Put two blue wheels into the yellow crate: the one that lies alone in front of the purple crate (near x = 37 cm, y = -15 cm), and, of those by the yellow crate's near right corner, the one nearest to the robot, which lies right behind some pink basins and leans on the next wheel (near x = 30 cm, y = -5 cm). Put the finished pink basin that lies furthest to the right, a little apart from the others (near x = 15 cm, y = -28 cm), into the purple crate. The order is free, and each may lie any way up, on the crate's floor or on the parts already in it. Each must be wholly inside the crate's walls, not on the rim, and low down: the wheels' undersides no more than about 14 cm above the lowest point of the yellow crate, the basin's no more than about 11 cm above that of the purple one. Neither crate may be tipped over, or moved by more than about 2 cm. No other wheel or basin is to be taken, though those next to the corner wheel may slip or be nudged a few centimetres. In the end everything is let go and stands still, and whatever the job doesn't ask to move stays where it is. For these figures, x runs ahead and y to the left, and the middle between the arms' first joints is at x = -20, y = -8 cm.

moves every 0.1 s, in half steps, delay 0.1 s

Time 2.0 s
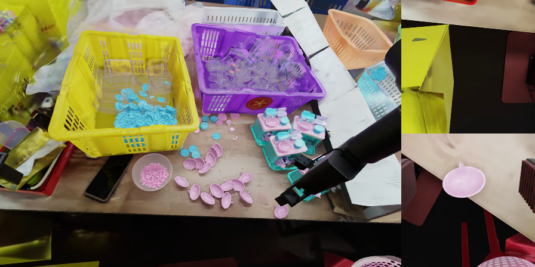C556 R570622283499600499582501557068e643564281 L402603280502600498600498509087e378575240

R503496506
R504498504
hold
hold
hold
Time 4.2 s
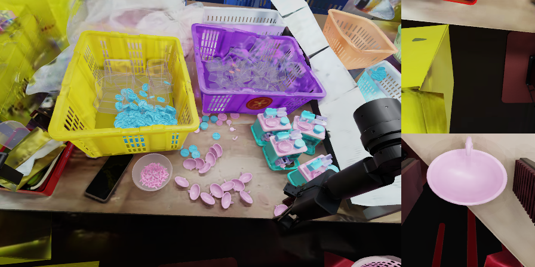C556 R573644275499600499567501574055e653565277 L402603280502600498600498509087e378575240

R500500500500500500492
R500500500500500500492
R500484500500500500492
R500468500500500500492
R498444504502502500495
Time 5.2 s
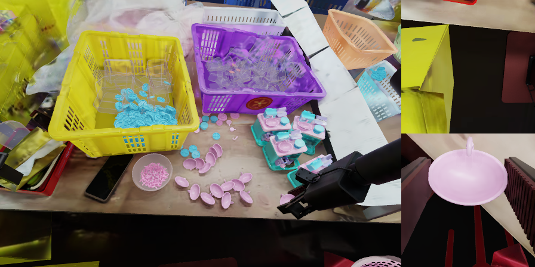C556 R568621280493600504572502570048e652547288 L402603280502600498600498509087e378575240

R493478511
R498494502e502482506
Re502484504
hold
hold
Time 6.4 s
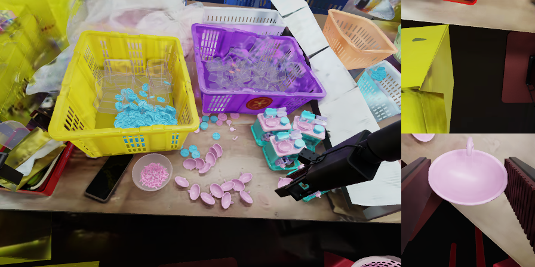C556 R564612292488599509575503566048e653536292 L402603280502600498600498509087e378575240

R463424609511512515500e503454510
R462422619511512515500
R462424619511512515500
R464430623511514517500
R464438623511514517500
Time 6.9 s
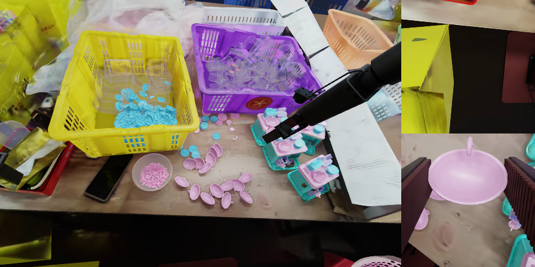C556 R554594321476595520581508559048e652528294 L402603280502600498600498509087e378575240

R470450628511512515500
R471458632511512517500
R473472634509514517500
R475480636509514515500e463524505
R471498636509512515500e454532504
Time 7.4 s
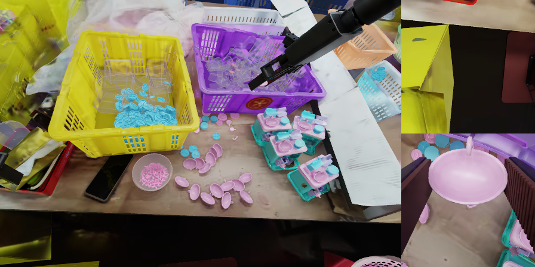C556 R547584353466589531585514552048e648528295 L402603280502600498600498509087e378575240

R465512634509512517500
R463554611505510510500
R459584589503506506500
R455602563
R456614543
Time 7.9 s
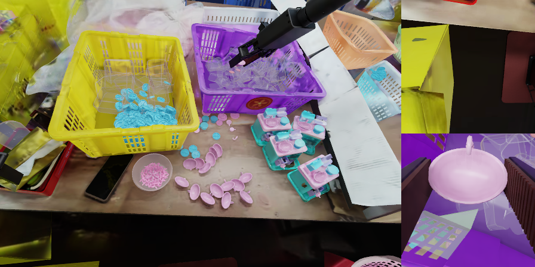C556 R536597385460582540586519546048e632536296 L402603280502600498600498509087e378575240

R464596529
R470574524
R476552520
R479538516
R487518507500500500515
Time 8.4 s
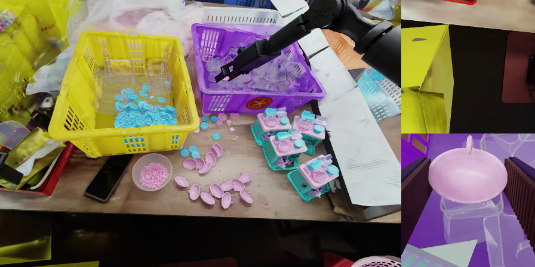C556 R530617391461583539587519546048e619542294 L402603280502600498600498509087e378575240

R494504502500500500515
R500500500500500500512
hold
hold
hold
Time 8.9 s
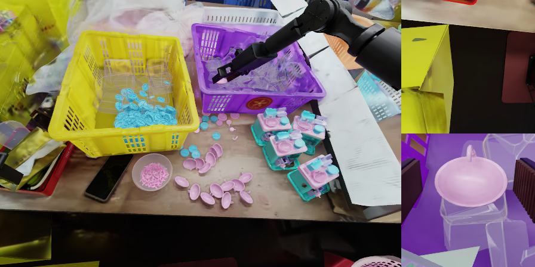C556 R529617391461583539587519546061e619541294 L402603280502600498600498509087e378575240

R506484495
R513468487
R519436484
R520406482
R520388476500500498500
R517376467498502498500
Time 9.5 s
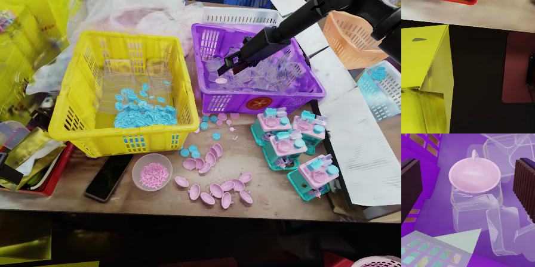C556 R533599386461584539587520545061e625537296 L402603280502600498600498509087e378575240

R507392436495504492500
R500418406491508487500
R488456381490508481500e474480504
R485484368488510479500e454490500
R480520370486510479500
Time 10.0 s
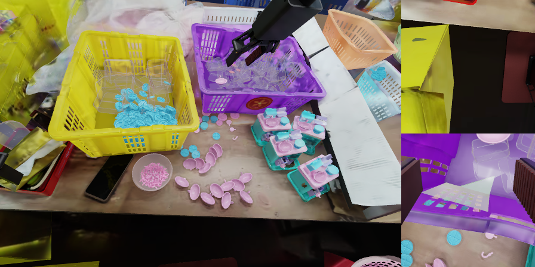C556 R533582361475591533593513534061e623529297 L402603280502600498600498509087e378575240

R482546370486510479500
R483576388486508481500
R485594411487506483500
R484612453493504489500
R489634485495502494500
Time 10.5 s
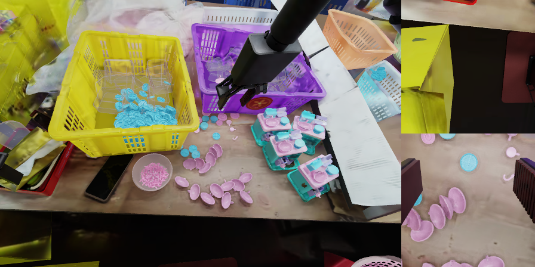C556 R528602336491597524596502527061e612535294 L402603280502600498600498509087e378575240

R493628507e484564475
R494620520e484558475
R495588516
R497556508
R500528504
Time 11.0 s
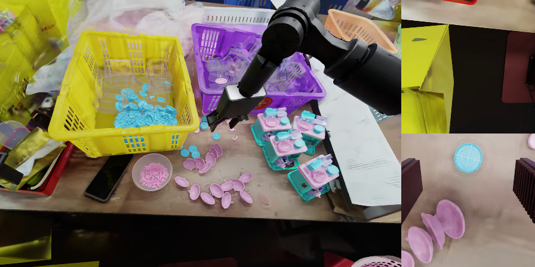C556 R528628340493597523597501526061e608546290 L402603280502600498600498509087e378575240

R500508502
hold
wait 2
R500514504500500500495
R499528508498500500495
R501546512496500498492
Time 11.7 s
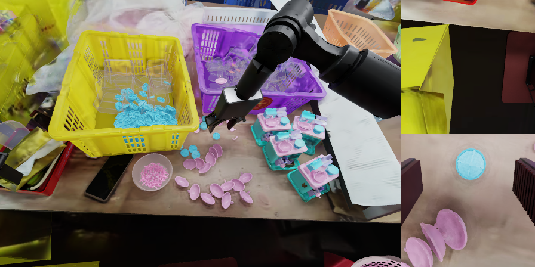C556 R527631341493597522597501526057e607547289 L402603280502600498600498509087e378575240

R499556514494502498492
R497546510496502500492
R497534508498502500493
R500528506
R498526504
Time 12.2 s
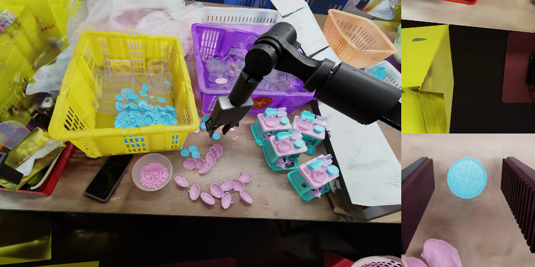C556 R527642344495598520597500525045e603549287 L402603280502600498600498509087e378575240

R500514502500500500492
R500506500500500500495
R500500500500500500492
R500500500500500500492
R500500500500500500495
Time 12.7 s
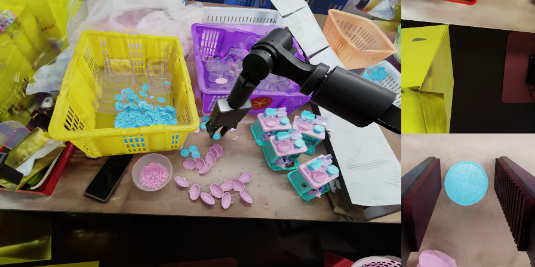C556 R528644344495598520597500525034e602549286 L402603280502600498600498509087e378575240

R500500502500500500492
R500488496500500500492
R500474494500500500495
R503452490500500502492
R501436486502500502495
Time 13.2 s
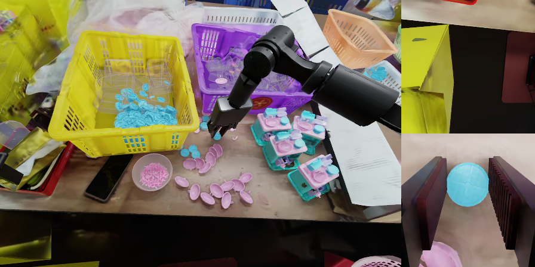C556 R528640343495598519597501525028e604548287 L402603280502600498600498509087e378575240

R499424484506498504495
R498420480505498506495
R501438486505500506506
R501460492
R502482496
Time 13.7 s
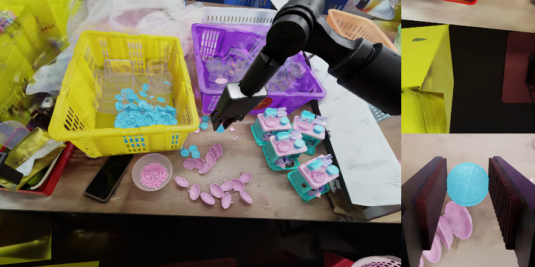C556 R527624339490597523597504525028e610546290 L402603280502600498600498509087e378575240

R500494498e500508498
Re500510496
hold
hold
hold
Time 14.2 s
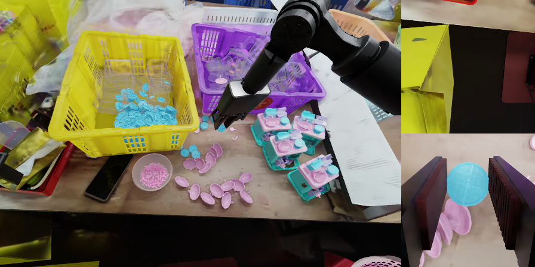C556 R527622339490597523597504525028e611546290 L402603280502600498600498509087e378575240

hold
R498482498502500502500
R494466496504498504500
R489428491505498506500
R483396487507500511500
R467374485509498513500
R459372485509498513500
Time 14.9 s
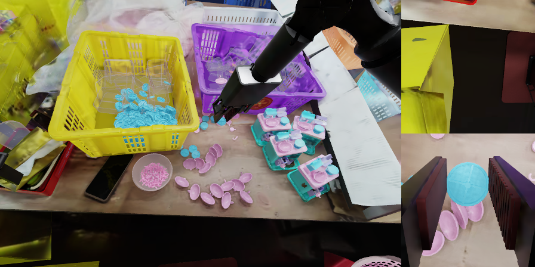C556 R524603336484595528596509526028e611542292 L402603280502600498600498509087e378575240

R426386492511498517500
R398408498513496517500
R374440500511496515500
R363464503509498515500e406490468
R361488507509498515500e407500460
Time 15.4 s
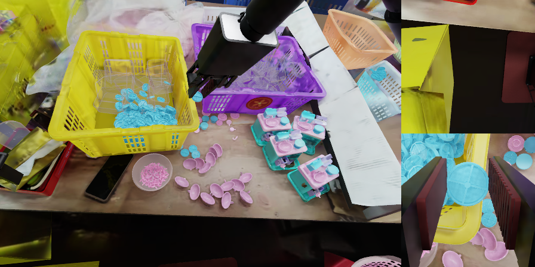C556 R497582335470588536594520529028e599535290 L402603280502600498600498509087e378575240

R361504509509498515500
R386542519509498515500
R410572525509498515500
R441604529509500513500
R461616533507500511500
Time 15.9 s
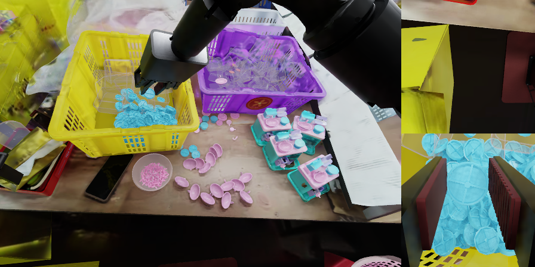C556 R470593342457579543589531533028e584539282 L402603280502600498600498509087e378575240

R474600528503500506500
R478574524502500504500
R480550520
R481538516
R491522509500500500517
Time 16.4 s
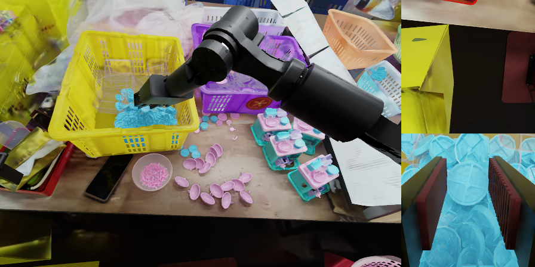C556 R465611348455577545588533533028e582546277 L402603280502600498600498509087e378575240

R496504500500500500517
R500500500500500500513
hold
hold
hold
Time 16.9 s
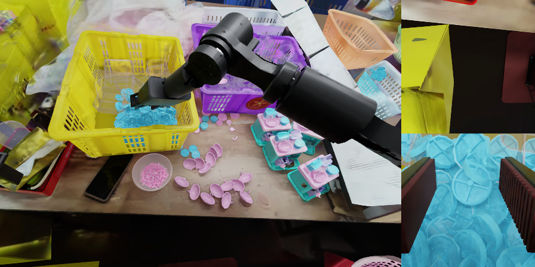C556 R464613348455577545588533533043e580545277 L402603280502600498600498509087e378575240

R507486493
R513472485
R520442482
R524418480
R528394478
R532384475
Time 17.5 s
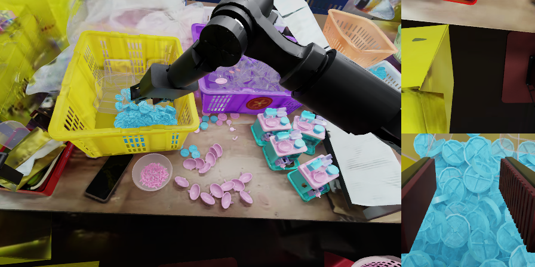C556 R468600344455577544588533533043e586544280 L402603280502600498600498509087e378575240

R557406463498502498500
R578436448494502496500
R595462438493500493500
R610486433489502493500
R618502431489504493500
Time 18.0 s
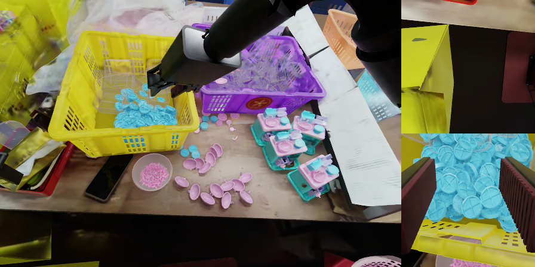C556 R489581328459582540590531529043e599542288 L402603280502600498600498509087e378575240

R618510433489504491500
R605536440489502491500e562538501
R598562450489502491500e567550493
R573594468489502493500
R555618486489504493500
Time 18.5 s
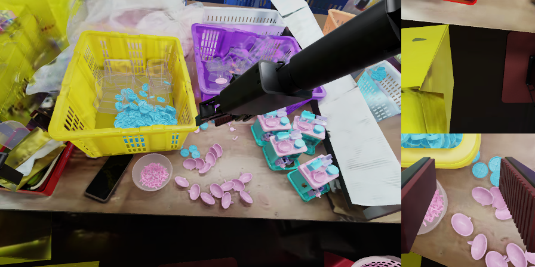C556 R514592314465588532593528524043e614551289 L402603280502600498600498509087e378575240

R526632504492504495500
R501636516494502496500
R484620525
R474608528
R476576520
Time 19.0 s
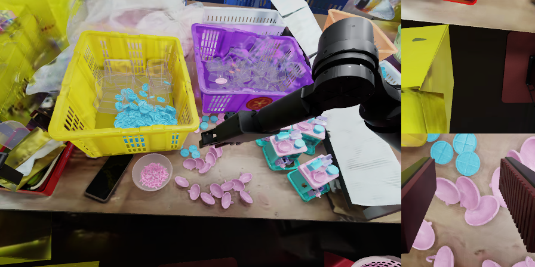C556 R514623320468590529594526521043e620562283 L402603280502600498600498509087e378575240

R485550511
R494524505
R498506500
hold
hold
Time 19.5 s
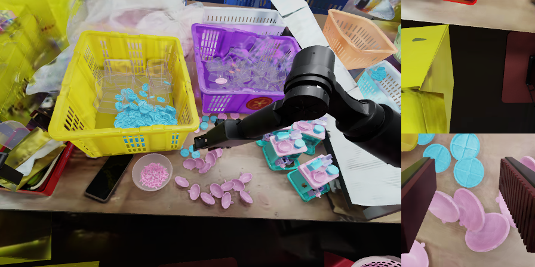C556 R512629321468590529594527521043e617565281 L402603280502600498600498509087e378575240

R494514503500498498495
R489526509498498496495
R487538511499500492494
R485544515499500488500
R485536511499500488500
R487524507499500490500
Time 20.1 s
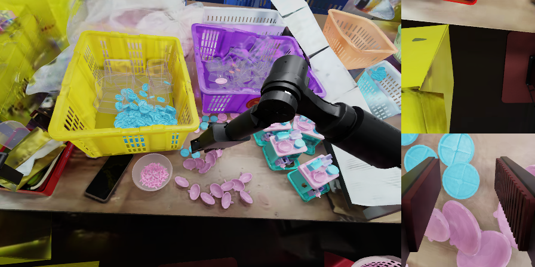C556 R510639324476593528596519521037e610564279 L402603280502600498600498509087e378575240

R492520503501500488500
R494520502501500488500
R496512496499498490500
R501506490499500492500
R500502494500500496495
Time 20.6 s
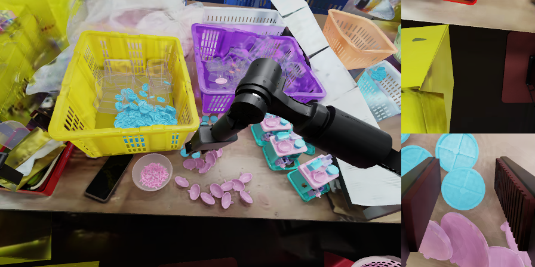C556 R508643324484595528597510522037e601562278 L402603280502600498600498509087e378575240

R500502498500500500495
R500500500500500500492
R498500500500500500492
R500500500500500500492
R500500500500500500492
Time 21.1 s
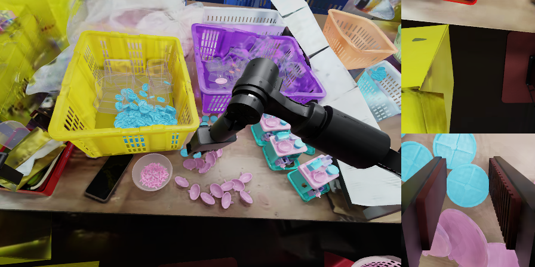C556 R508643324485595528597509522028e601561278 L402603280502600498600498509087e378575240

R498494500500500506495
R498486502499500512495
R502482502501502514506
R504478504501502516500
R514464495501500516500
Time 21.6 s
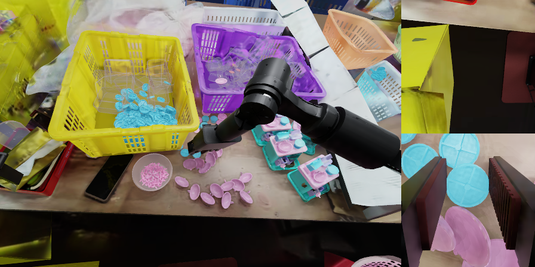C556 R508640323476593528596518521028e608563279 L402603280502600498600498509087e378575240

R525450488503502516500
R528440478507502511500
R533432469509502507500
R524448476508500503500
R513464483506498500500
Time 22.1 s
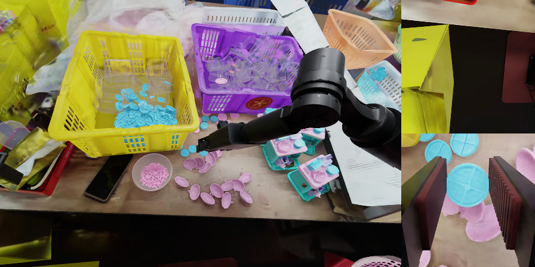C556 R513624317467589533594527521028e620565281 L402603280502600498600498509087e378575240

R507484493e502506496
R502496498e500508494
R500500500
hold
hold
